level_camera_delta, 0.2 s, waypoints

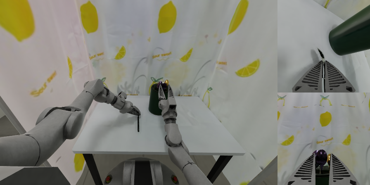R 177 347 676, 1 -40 92, 100 0 -1, 46. L 4 561 648, 65 70 29, 76 -62 -20, 5. Base. Camera 591, 0 50 86, 100 0 0

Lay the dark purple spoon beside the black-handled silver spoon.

R500500500500500500499 L500500500500500500498
